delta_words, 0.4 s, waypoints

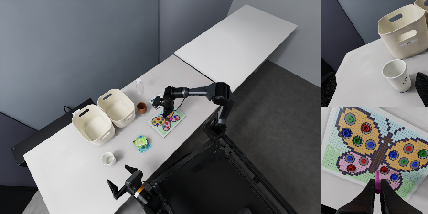R 59 854 458, 1 100 0, 37 0 93, 7. L -196 774 71, -80 18 56, 57 48 66, 100. Camera 972, 1 86 50, 100 -1 0

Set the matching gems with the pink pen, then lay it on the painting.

R left 50 down 55 away 19 tipleft 1 close 3 L right 0
